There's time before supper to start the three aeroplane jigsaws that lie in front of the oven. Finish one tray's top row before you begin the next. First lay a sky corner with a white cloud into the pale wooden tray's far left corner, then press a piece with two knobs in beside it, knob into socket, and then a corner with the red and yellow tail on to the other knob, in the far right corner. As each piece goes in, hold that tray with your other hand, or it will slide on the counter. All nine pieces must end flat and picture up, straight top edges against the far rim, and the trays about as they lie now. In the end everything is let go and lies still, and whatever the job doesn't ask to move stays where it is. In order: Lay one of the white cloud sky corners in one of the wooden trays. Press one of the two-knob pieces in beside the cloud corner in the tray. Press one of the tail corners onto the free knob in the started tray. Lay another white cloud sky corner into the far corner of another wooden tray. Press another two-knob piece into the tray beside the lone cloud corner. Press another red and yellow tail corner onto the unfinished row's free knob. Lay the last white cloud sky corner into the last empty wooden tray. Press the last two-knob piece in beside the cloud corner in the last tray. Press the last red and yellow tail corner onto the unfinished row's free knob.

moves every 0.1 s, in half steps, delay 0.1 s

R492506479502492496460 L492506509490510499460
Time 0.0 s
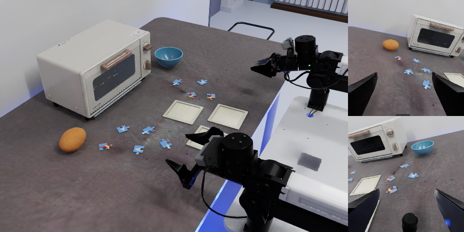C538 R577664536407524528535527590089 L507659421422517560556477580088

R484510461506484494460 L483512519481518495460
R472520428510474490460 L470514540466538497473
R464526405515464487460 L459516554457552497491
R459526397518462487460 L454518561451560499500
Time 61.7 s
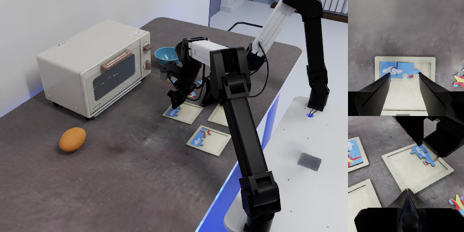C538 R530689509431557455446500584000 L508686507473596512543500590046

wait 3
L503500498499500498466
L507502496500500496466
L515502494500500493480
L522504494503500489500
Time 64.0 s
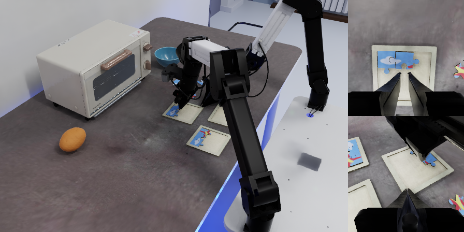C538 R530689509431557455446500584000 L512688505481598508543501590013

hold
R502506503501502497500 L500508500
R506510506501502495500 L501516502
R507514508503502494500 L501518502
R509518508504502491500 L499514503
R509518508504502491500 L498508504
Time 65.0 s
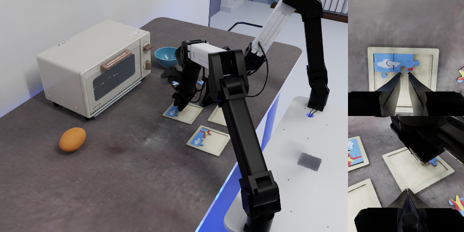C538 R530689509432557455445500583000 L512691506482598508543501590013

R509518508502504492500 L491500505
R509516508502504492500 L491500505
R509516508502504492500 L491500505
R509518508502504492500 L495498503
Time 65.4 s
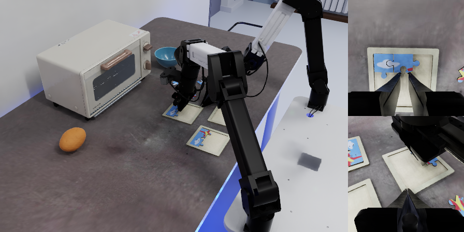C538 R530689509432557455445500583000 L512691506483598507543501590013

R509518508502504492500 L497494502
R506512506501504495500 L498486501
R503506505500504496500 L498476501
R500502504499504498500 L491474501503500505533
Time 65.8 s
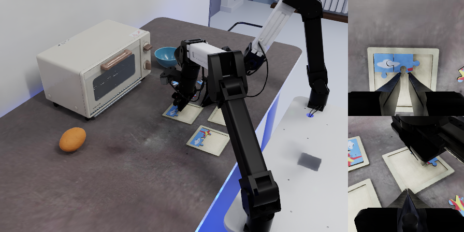C538 R530689509432557455445500583000 L512690506483598507543501590013

R498500501497504499500 L485478502504500507533
L485484502502500508520
L488488503504500507500
L492490502503500505500
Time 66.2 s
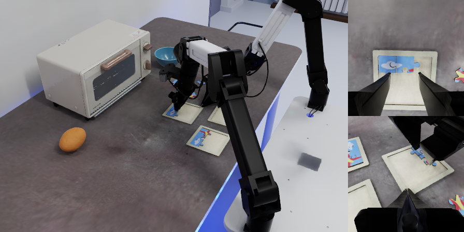C538 R530689509431557455445501584000 L510688506480598508543501590045

L493492504
L495492503
L494494501
L496494500
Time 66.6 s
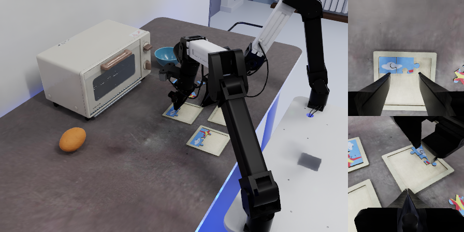C538 R530689509431557455445501584000 L510687506480598509543501590045

L497496502
L498496501
hold
hold
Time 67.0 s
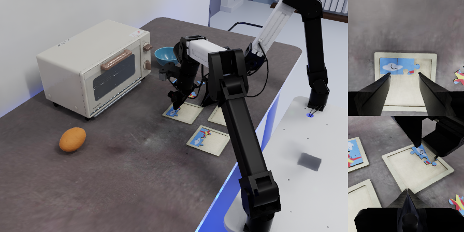C538 R530689509431557455445501584000 L509687506479597509543501590045

hold
hold
hold
R499484503 L499494487506510506460
R499468505 L497490471512520509460
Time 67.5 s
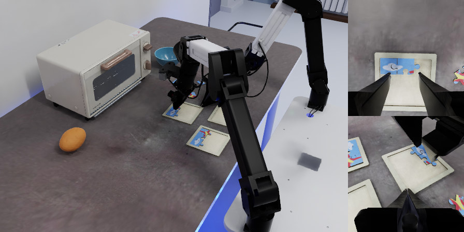C538 R530689509432558455446501584000 L510687504478597510544501590031

R496466509496514498500 L490480455527538519469
R484464512496526500500 L487480443537552525489
R474458520494548497540 L488482444544560528500
R466448525491564496540 L492484454547562528500
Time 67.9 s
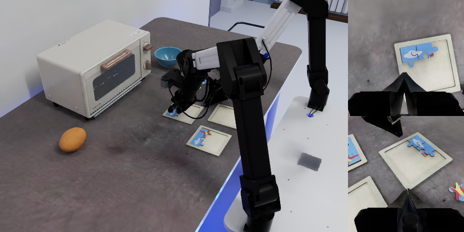C538 R533690510433566466461507592011 L508685490472590533567494574000

R461448529491572496535 L504488467547564528500
R461452529488576495515 L515486482545564529500
R460452530489578497500 L530488504544562528500
R459452529487578498500 L540488516544560528500
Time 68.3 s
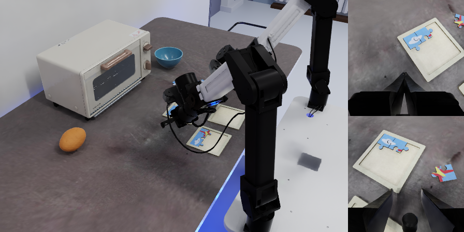C538 R531688515434575497507510599045 L511686482477574563590493542000

R461458529486578496500 L544488532536550523500
R463466528488578495500 L542486540530542520500
R467472526487578494500 L535490537521528513500
R467474526487578494500 L528494528516518507500
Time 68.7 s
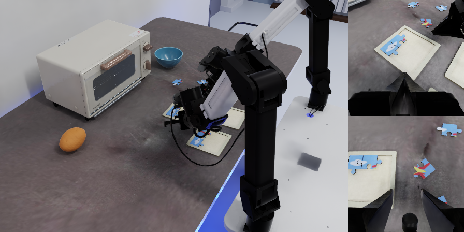C538 R528687520450583525553507584045 L517686486486560579598499518000

R469478527488580495500 L517492518508510502500
R471482526488580495500 L509492508504506500500
R475484524490576494500 L507496505503506498500
R475486524490574494500 L509496504503506498500
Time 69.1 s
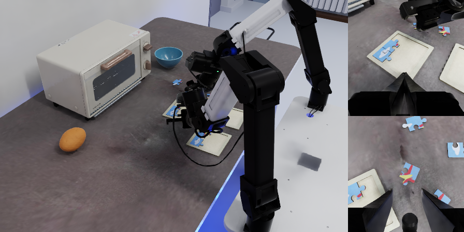C538 R525687524477589540587500550045 L518686488488558581599501515000

R478488522492562498500 L507496505
R481488518493552500500 L506496503
R481486511493534504500 L504496502
R482486508495522507500 L503498501
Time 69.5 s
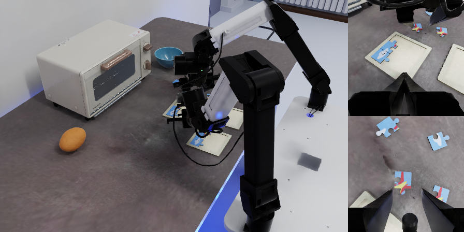C538 R525688527498590543598493520045 L519685488489557582599500513000

R479486503495512512500
R475486501495506515500
R474486499495504515500
R474486499495504515500
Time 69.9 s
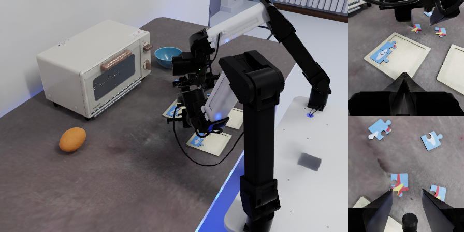C538 R526688528500590543598492517045 L519685488490556582599500513000

R474486499496504514500
R477486500497502511500
R486490499498502508500
R493494500
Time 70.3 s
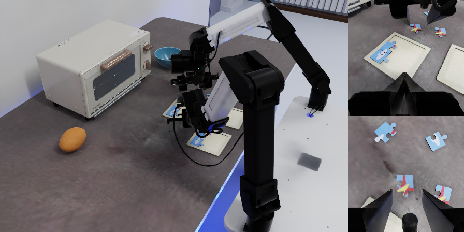C538 R523687528496591542599497515045 L519685488490556582599500513000

R496496500
hold
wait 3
R499510503500492500500 L502510499
R499522503500486500500 L502522496
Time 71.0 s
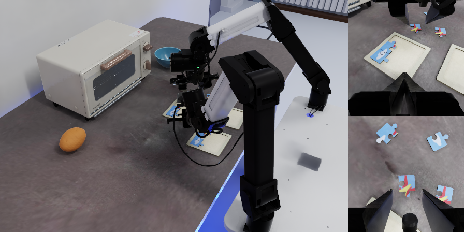C538 R522686528495591541599499516045 L519685488490556582599500513000

R501532502499488498500 L501524497
R500532500501494497500 L500516500
R501524502 L500510500
R505524501 L500512500498502501500
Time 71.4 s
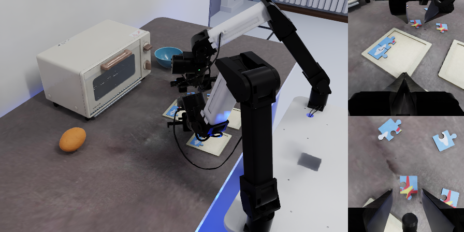C538 R521690528492591541598500520045 L520689488490556582599500513000

R507518500501498497496 L501512497
R505514501 L501510497497500499500
R505510501502498496477 L501506497
R505510501501498495478 L501508497
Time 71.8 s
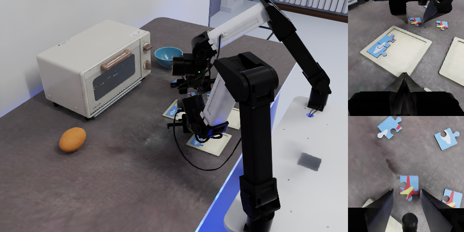C538 R522691528491591541598500520032 L520690488490557582599500512000

R507506500501498495488 L501506497
R507504500500498496493 L502504499
R505484501500498496493 L501504497
R504466500500498496493 L501504497
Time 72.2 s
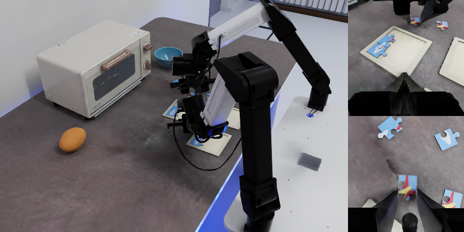C538 R522691528492591541598499520028 L520690488490557582599500512000

R499460494498486497490 L501506497
R495462487495474496490 L501504497
R487468473489454493490 L501504497
R479472464485436490490 L501504497
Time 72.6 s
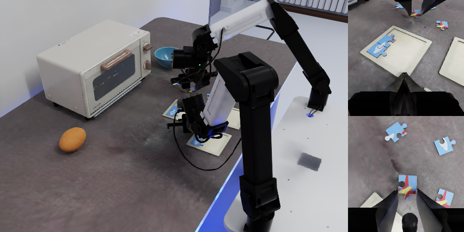C538 R521684526489593536594498534028 L520690488490557582599500512000

R475484457482426489490 L500504500
R472494456483424491490 L500504500
R473504458483428491490 L501504497
R472510460484430493490 L501504497
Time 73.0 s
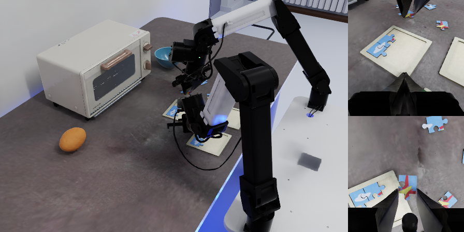C538 R517681518482597518570499572028 L520690488490557582599500512000

R479520468486442492490
R485520474490452494490
R490514483494468497490
R492510486495480499490
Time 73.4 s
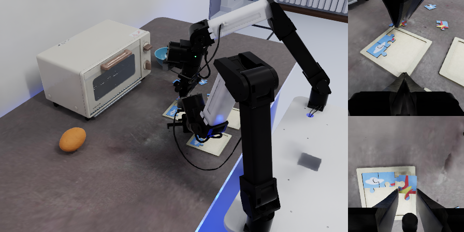C538 R514684514483598506545503589028 L520690488490557582599500512000

R493508492500490493490
R495508496506496487490
R501508497507498489490
R503506498505498493490
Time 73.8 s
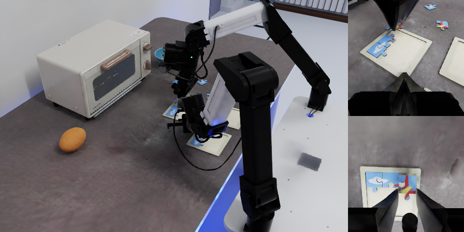C538 R513685513488599506542499591028 L520690488490557582599500512000

hold
hold
R500504500
R500504500
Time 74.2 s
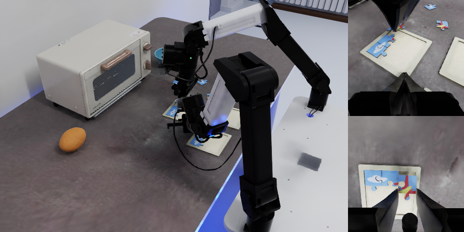C538 R513685513489599507542498591028 L520690488490557582599500512000

hold
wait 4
R499510503501500497490
R500520504503502494490
R502516503503502494490
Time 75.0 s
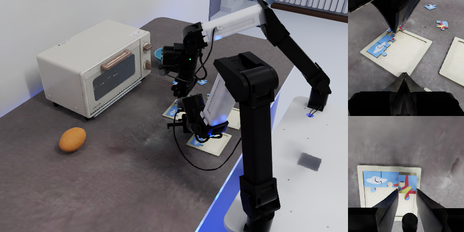C538 R513687513490599508542497591028 L520690488490557582599500512000

R504506502
hold
hold
hold
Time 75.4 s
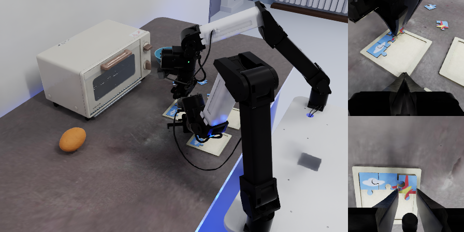C538 R513688513492599509542495591028 L520690488490557582599500512000

hold
R503502501501500497490 L501506497497500499500
R500504500504500495490 L500512493495500499500
R497504499504500495490 L501516490493500500500
R495504499 L502518487490500499500
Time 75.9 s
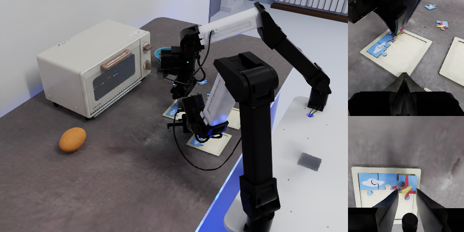C538 R513688513494599511542493591028 L520690488490557582599500512000

R494504497502500499490 L500518488490500499500
R494504497504500502490 L500518488490500499500
R494506497507500512490 L500518488492500498500
R496508498510498522490 L502518487492500498500
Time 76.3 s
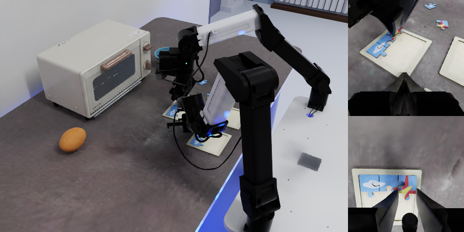C538 R512688513492599514542491590028 L520690488491558581599500511000

R496508498509498523490 L502518487492500498500
R496506500508498521490 L502518487493500500500
R497504499504498511514 L502514492495500499500
R497500499501500506510 L500506496497500499500
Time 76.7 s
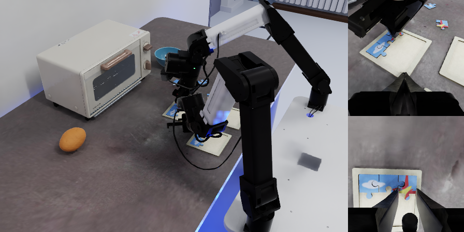C538 R513689513480596519542491590031 L520690488491558581599500511000

R500488500501500506508 L499502498500498500500
R503478501503498510500 L500500500502498499500
R502478499503498510508
R497482499503498510507
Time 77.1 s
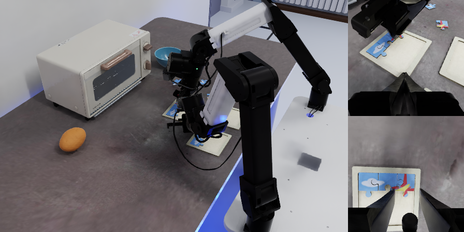C538 R513687513477595520542491590042 L520690488490557582599500512000

R498490501
R498492501
R497492499
R497492499
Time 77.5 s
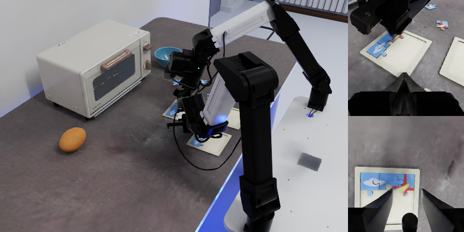C538 R513687513476595521542491590045 L520690488490557582599500512000

R499492498
R498492501
R498496501
hold
hold
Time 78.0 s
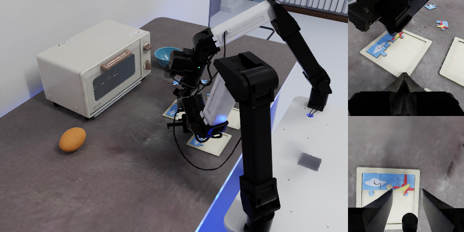C538 R513686513475594521541491591045 L520690488490557582599500512000

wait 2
R511494519499488498500 L503484498
R519488537497474499500 L506468499
R534488570494448501500 L529452497
R544492592492428502500 L546434503508502502500
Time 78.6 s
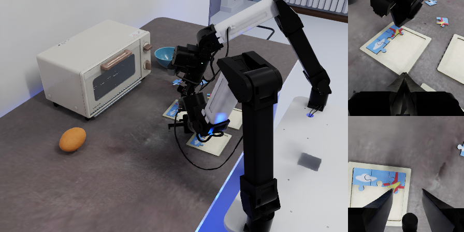C538 R518685520473595516527492596045 L522689485490562577599499513000

R549496601491416501500 L580436507514502504500
R547498597492412502500 L606448503516500504500
R548502588491412501500 L616466500515500503500
R550502582491416501500 L607468505517498502500
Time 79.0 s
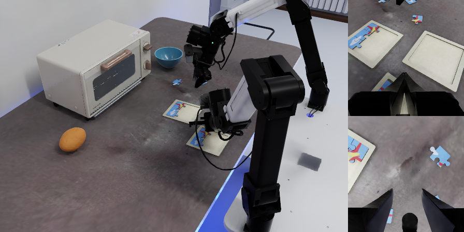C538 R528684543470595497479497598045 L543686481491563577599501511000

R542504561491428501500 L583474512519496501500
R532510544489442502500 L567480516521496500500
R518510519491460501500 L542478520520498498500
R511506507492474502500 L527474523520500498500
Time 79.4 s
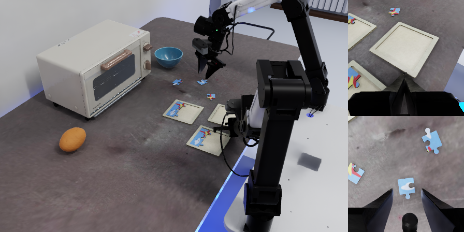C538 R535685555474595484447500585045 L556689478489563577599502512000

R501502495492486502500 L513466527520500498500
R498500492492494502500 L508464526519500496500
R496500489492496502500 L504462528519500496500
R496500489492498502500 L506462527517502497500
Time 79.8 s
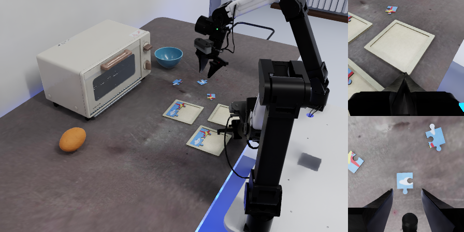C538 R536686556474595482442499582045 L557690478488562577599502514000

R497500490493498500500 L505462525517502497500
R497500490493500500500 L505464525517502497500
R498500492 L505472520512502497500
R499500494 L504484511508502498500
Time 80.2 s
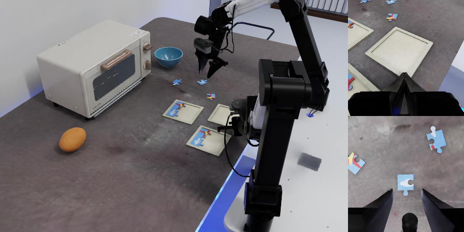C538 R535685555474594480442501581045 L558686481489558581599501513000

L501492506
L501496502
hold
hold
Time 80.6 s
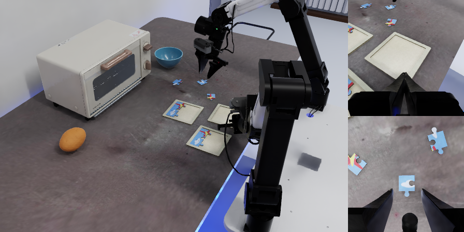C538 R535685554474594479442502581045 L558685481490556582599500513000

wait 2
R501516502500498500500 L503510501
R503530501 L506522499
R503534501 L503522498
R503532501 L500514500
R501522502 L498508501501498502500
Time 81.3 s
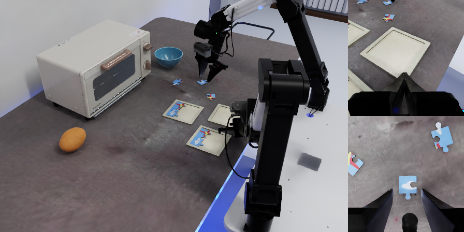C538 R535690554474594479442502581045 L559689481490557582599499512000

R501516502 L498508501
R504510502501498502496 L499508498498498501500
R505510501 L498508497
R507510500501498497477 L498506497497498499500
